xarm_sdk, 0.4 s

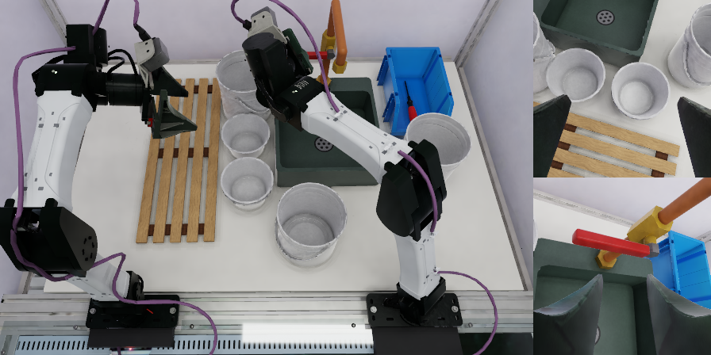R 486 -56 292, 95 -20 -24, -4 -84 54, 36. L 327 163 318, 23 -91 -34, -96 -28 9, 87. Camera -171 1 943, 48 1 -88, 0 -100 -1
right.set_servo_cartesian([485.9, -55.7, 292.2, 113.7, -53.6, 58.8])
right.set_gripper_position(354)
left.set_servo_cartesian([326.8, 163.1, 318.4, 165.3, -69.6, -60.1])
left.set_gripper_position(846)

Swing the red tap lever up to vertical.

right.set_servo_cartesian([501.2, -51.1, 241.4, 110.4, -55.8, 60.0])
right.set_gripper_position(353)
left.set_servo_cartesian([326.8, 163.0, 318.5, 165.5, -69.7, -60.4])
left.set_gripper_position(850)
